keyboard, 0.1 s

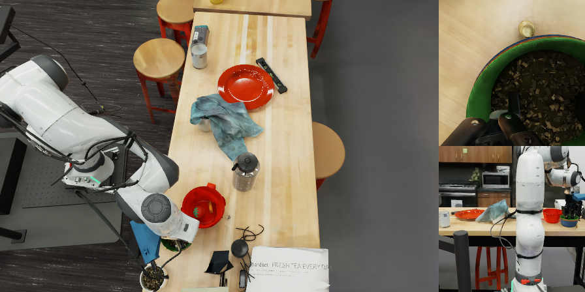R -146 991 168, 0 100 -1, -45 1 89, 49. Camera 1040, 0 89 45, 100 0 0

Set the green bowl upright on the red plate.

> z38
